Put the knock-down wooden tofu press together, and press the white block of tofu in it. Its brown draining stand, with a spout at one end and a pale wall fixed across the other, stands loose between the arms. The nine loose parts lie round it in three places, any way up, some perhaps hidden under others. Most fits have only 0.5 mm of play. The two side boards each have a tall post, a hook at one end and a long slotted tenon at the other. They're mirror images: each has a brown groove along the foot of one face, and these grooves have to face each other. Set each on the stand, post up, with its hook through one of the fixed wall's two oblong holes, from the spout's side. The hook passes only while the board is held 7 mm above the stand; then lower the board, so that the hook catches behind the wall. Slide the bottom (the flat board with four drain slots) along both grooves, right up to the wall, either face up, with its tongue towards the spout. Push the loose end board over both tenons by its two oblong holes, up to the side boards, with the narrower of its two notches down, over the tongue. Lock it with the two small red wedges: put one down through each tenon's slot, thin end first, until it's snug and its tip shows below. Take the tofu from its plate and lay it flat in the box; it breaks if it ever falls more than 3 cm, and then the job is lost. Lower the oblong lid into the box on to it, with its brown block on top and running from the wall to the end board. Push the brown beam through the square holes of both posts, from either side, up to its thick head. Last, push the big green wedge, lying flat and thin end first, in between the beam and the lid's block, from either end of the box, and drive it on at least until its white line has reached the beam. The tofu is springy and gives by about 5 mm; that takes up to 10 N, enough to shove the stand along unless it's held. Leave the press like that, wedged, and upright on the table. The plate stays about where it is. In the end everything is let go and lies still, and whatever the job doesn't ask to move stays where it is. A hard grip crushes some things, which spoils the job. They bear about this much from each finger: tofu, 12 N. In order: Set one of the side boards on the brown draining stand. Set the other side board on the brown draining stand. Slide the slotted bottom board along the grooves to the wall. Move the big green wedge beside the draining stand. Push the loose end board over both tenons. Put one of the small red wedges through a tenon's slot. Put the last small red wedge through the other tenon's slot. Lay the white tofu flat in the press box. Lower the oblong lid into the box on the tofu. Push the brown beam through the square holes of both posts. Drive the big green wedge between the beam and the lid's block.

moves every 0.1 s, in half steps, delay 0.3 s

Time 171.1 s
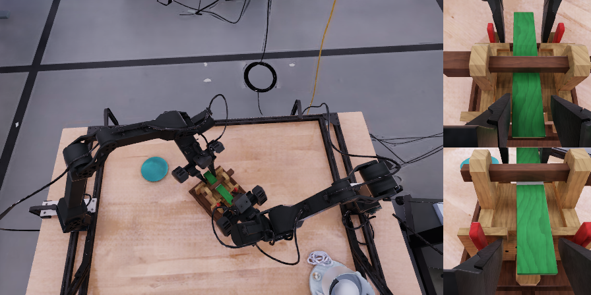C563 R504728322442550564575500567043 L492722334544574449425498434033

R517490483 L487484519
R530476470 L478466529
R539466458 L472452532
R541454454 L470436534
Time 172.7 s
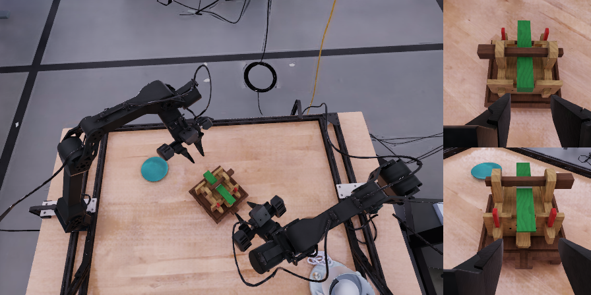C563 R515715309443550565575500567043 L483704345543575450426498433033

hold
hold
hold
hold
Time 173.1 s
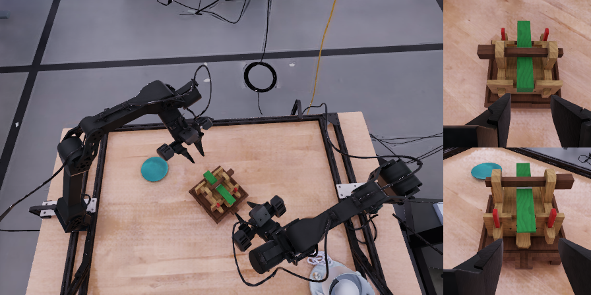C563 R515715309442550565575500567043 L484704345543575450426498433033

hold
hold
hold
hold
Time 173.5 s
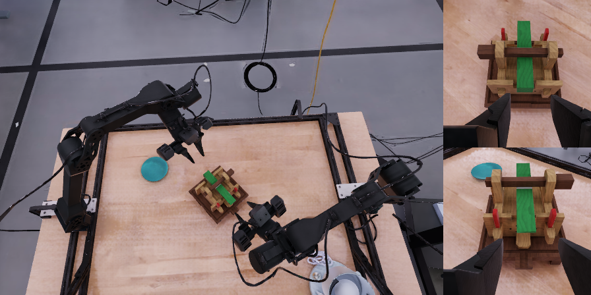C563 R515715309442550565575500567043 L484704345543575450426498433033

done
